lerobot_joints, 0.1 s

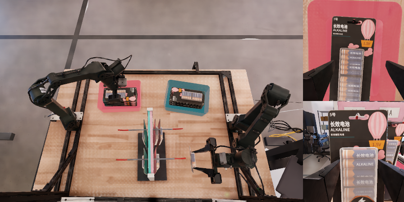R joints 62 79 27 51 61 0, -210 -176 234, -1 100 1, 100 1 1, 56. L joints 36 90 65 -52 7 30, 169 193 111, 3 -25 -97, -100 -9 -1, 79. Camera -312 -7 1026, 42 2 -91, 1 -100 -1
{"right_j1.pos": 61.8, "right_j2.pos": 78.9, "right_j3.pos": 27.4, "right_j4.pos": 51.0, "right_j5.pos": 60.5, "right_j6.pos": -0.2, "right_grip.pos": 70, "left_j1.pos": 36.3, "left_j2.pos": 90.4, "left_j3.pos": 64.8, "left_j4.pos": -52.4, "left_j5.pos": 6.6, "left_j6.pos": 30.2, "left_grip.pos": 99}

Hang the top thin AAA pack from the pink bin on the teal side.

{"right_j1.pos": 61.0, "right_j2.pos": 79.6, "right_j3.pos": 27.7, "right_j4.pos": 51.6, "right_j5.pos": 59.5, "right_j6.pos": -0.2, "right_grip.pos": 19, "left_j1.pos": 37.2, "left_j2.pos": 91.5, "left_j3.pos": 65.7, "left_j4.pos": -53.1, "left_j5.pos": 6.6, "left_j6.pos": 31.2, "left_grip.pos": 100}
